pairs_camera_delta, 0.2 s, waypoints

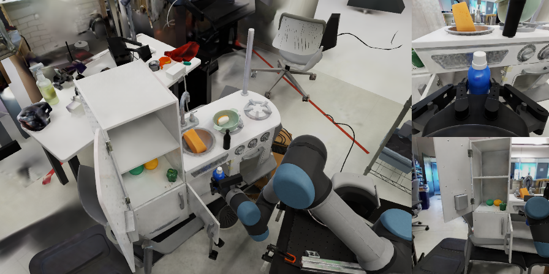R 56 180 1357, -35 -33 88, 92 -28 26, 41. Camera 1312, 0 -68 -74

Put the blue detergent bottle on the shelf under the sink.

position x=-3 y=+51 z=+65 rotation rx=+0.0 ry=+0.2 rz=+0.4 grip=-40
